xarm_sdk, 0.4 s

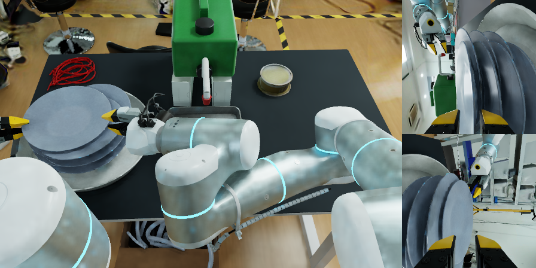R 633 254 188, 35 87 -33, 16 30 94, 25. L 669 499 130, 39 -90 -21, -6 20 -98, 24. Camera 57 38 845, 63 -2 -78, -2 -100 1
right.set_servo_cartesian([632.5, 253.8, 187.9, 109.6, -1.9, 157.3])
right.set_gripper_position(154)
left.set_servo_cartesian([669.0, 498.7, 130.2, -102.1, 1.1, -157.0])
left.set_gripper_position(146)

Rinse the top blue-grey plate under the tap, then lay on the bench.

right.set_servo_cartesian([632.5, 253.9, 187.9, 109.6, -1.8, 157.3])
right.set_gripper_position(149)
left.set_servo_cartesian([670.3, 494.1, 128.9, -102.1, 1.0, -157.1])
